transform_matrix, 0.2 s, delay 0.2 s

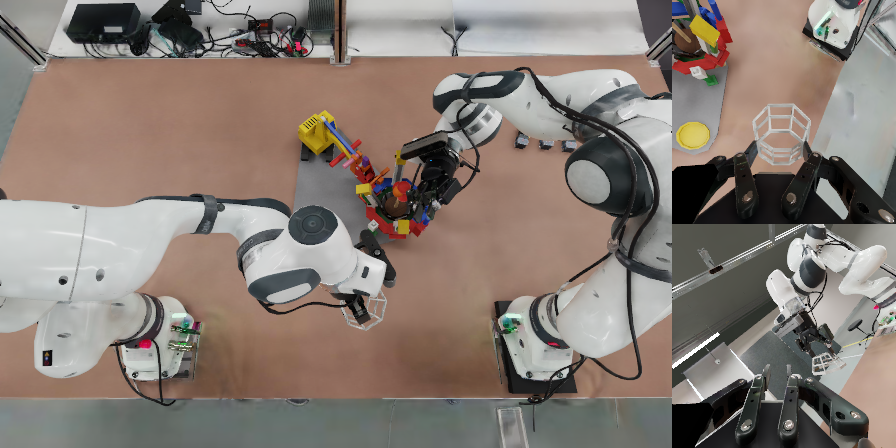R 203 -173 333, -89 38 25, 10 70 -71, 27. L 24 -19 253, -17 -23 -96, -88 -41 26, 69. Camera -83 20 1058, 34 0 -94, 0 -100 0
right matrix: 0.440 0.095 -0.893 0.203 0.611 0.697 0.376 -0.173 0.658 -0.711 0.248 0.333; gripper: 0.027
left matrix: 0.451 -0.876 -0.170 0.024 -0.882 -0.409 -0.233 -0.019 0.134 0.255 -0.957 0.253; gripper: 0.069

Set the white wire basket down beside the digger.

right matrix: 0.439 0.095 -0.893 0.203 0.612 0.697 0.375 -0.173 0.658 -0.711 0.248 0.333
left matrix: 0.893 -0.438 -0.100 0.097 -0.410 -0.704 -0.580 -0.050 0.184 0.559 -0.809 0.331; gripper: 0.029
